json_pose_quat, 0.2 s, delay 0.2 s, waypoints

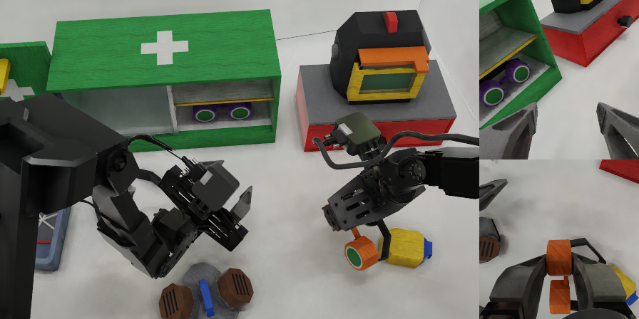R 251 -123 125, 24 29 -93, 43 -89 -16, 28. L 332 39 111, 76 -57 -32, -65 -68 -33, 55. Camera -104 59 826, 55 -4 -83, -7 -100 0
{"right": {"position": [0.251, -0.123, 0.125], "rotation": [0.118, -0.960, -0.206, -0.150], "gripper": 0.028}, "left": {"position": [0.332, 0.039, 0.111], "rotation": [0.084, 0.714, -0.388, 0.576], "gripper": 0.055}}

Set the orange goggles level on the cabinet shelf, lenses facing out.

{"right": {"position": [0.295, -0.067, 0.147], "rotation": [0.151, -0.944, -0.231, -0.183], "gripper": 0.000}, "left": {"position": [0.274, -0.018, 0.143], "rotation": [0.181, 0.577, -0.522, 0.601]}}
